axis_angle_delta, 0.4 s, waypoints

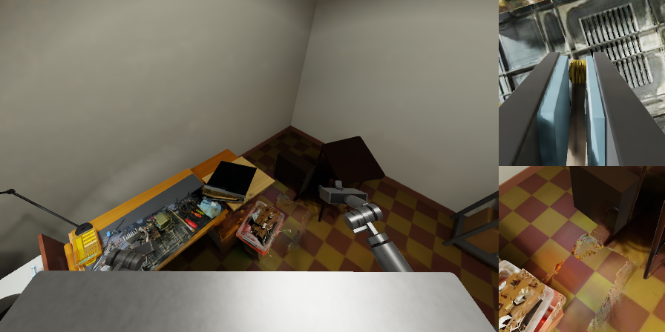R 547 -389 291, 77 1 -64, 0 -100 -3, 82. L 321 487 74, 31 17 -94, 48 -87 0, 6. Base. Camera 72 0 951, 69 -1 -73, 0 -100 1

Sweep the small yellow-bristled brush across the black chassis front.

right position: 0.0 0.0 0.0
left position: 1.2 -1.6 -3.0; rotation: 0.00 0.26 0.97 1.8; gripper: 0.0
base: 0.0 0.0 0.0
